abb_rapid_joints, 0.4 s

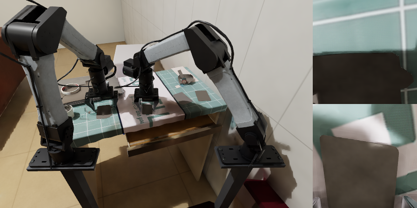R joints 53 132 102 -61 0 53, 262 41 16, 0 -1 -100, 0 -100 1, 58. L joints -15 99 54 -44 0 -25, 271 236 17, 1 0 -100, 17 -98 0, 91. Camera -353 16 521, 79 -2 -62, -2 -100 1
T_ROB_R: MoveAbsJ [53.3,132.0,102.3,-60.8,0.0,53.1], vmax, fine, tool0;
T_ROB_R: g_MoveTo 57.5;
T_ROB_L: MoveAbsJ [-15.0,99.4,54.1,-44.1,-0.1,-25.2], vmax, fine, tool0;
T_ROB_L: g_MoveTo 90.6;

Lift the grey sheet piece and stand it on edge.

T_ROB_R: g_MoveTo 58.7;
T_ROB_L: MoveAbsJ [-14.7,100.7,53.8,-43.3,0.0,-24.9], vmax, fine, tool0;
T_ROB_L: g_MoveTo 91.0;
